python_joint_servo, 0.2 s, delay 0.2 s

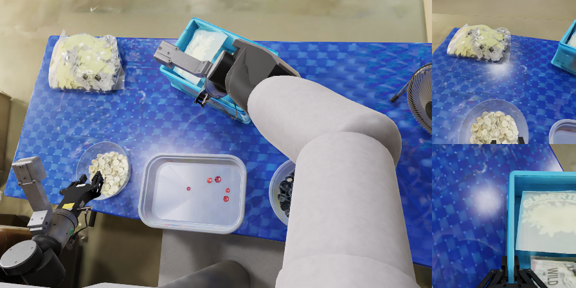R joints 53 6 -107 -36 61 16 17, 481 29 95, 23 44 -87, 88 -48 -1, 7. L joints 46 15 7 -107 -21 12 20, 247 275 155, 69 14 -71, 17 -98 -2, 32. Camera 150 -197 869, 24 22 -94, 6 -97 -22
right.servo_j([0.922, 0.103, -1.862, -0.633, 1.065, 0.275, 0.302])
right.gripper.move(0.007)
left.servo_j([0.802, 0.255, 0.120, -1.873, -0.359, 0.212, 0.340])
left.gripper.move(0.032)

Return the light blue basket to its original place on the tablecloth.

right.servo_j([0.964, 0.142, -1.935, -0.797, 0.979, 0.247, 0.337])
right.gripper.move(0.000)
